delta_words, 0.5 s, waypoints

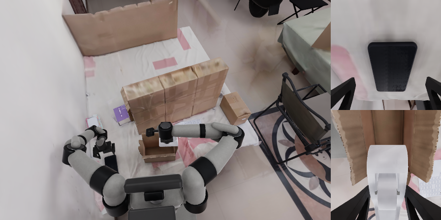R -14 975 424, 1 100 -3, -1 3 100, 44. L -409 1159 394, 7 96 -28, 96 1 28, 89. Camera 1228, -2 84 54, 100 2 0

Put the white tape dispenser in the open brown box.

R left 38 down 57 near 3 tipaway 1 ccw 5 close 44 L right 0 open 1
